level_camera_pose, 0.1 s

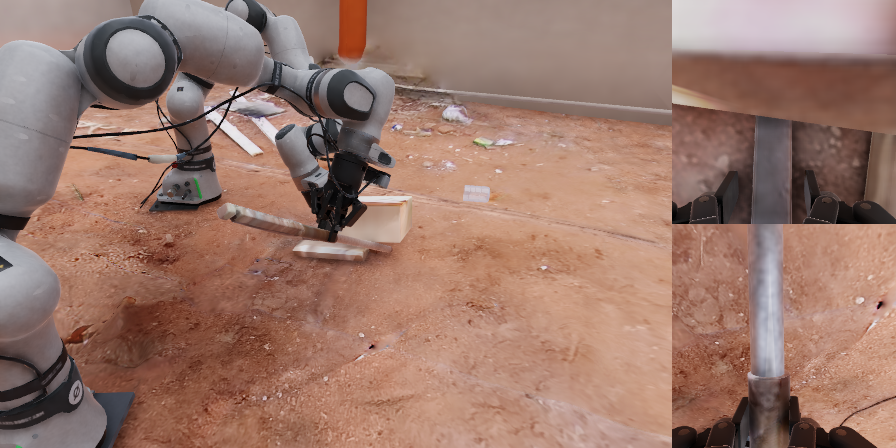R -22 464 783, -32 86 -40, 79 2 -61, 31. L 1 665 1124, 42 90 -9, -9 -6 -99, 52. Camera 676, 0 49 87, 100 0 0
R495616446468586460579502439031 L500666531542590491491494401052

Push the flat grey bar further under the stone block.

R495615447468586461580502440000 L500667531542590491490494401012
